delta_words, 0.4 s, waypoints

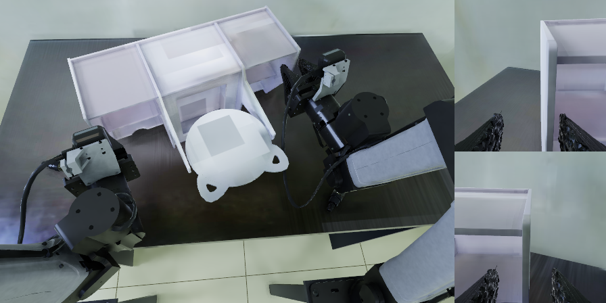R 154 398 392, -44 -6 90, 90 -1 44, 40. L -216 409 223, -46 2 89, 89 7 46, 43. Camera 567, 4 90 44, 100 -5 0

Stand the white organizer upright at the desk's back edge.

R left 2 down 8 away 17 tipnear 1 cw 2 close 1 L right 5 up 9 away 19 tipaway 3 cw 3 tipright 3 close 1
